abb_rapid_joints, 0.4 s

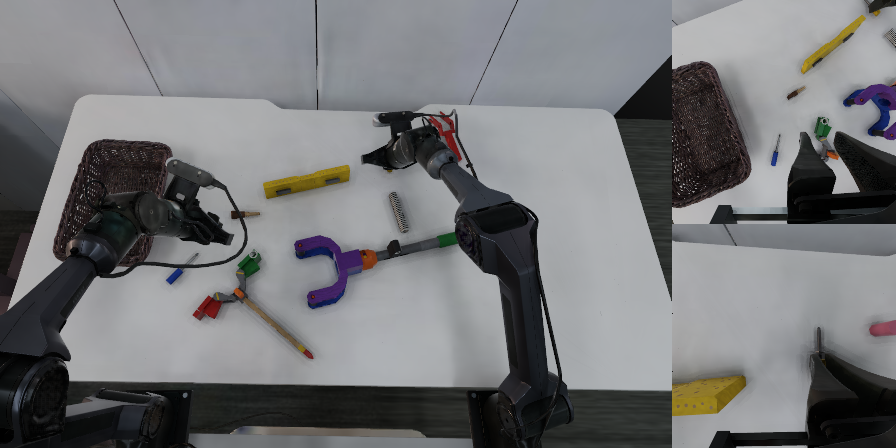R joints 16 145 -114 -4 37 10, 559 -141 18, 40 13 -91, 17 -98 -7, 11. L joints -8 85 -50 -14 38 26, 322 231 170, 36 -19 -92, -41 -91 3, 37. Camera -9 15 903, 41 -3 -91, -1 -100 3
T_ROB_R: MoveAbsJ [16.3,144.8,-114.0,-4.0,37.5,9.9], vmax, fine, tool0;
T_ROB_R: g_MoveTo 11.2;
T_ROB_L: MoveAbsJ [-7.5,84.6,-50.0,-14.0,37.5,26.4], vmax, fine, tool0;
T_ROB_L: g_MoveTo 36.8;

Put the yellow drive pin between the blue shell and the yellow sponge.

T_ROB_R: g_MoveTo 0.0;
T_ROB_L: MoveAbsJ [-8.2,84.5,-49.7,-13.1,35.5,26.5], vmax, fine, tool0;
T_ROB_L: g_MoveTo 36.3;
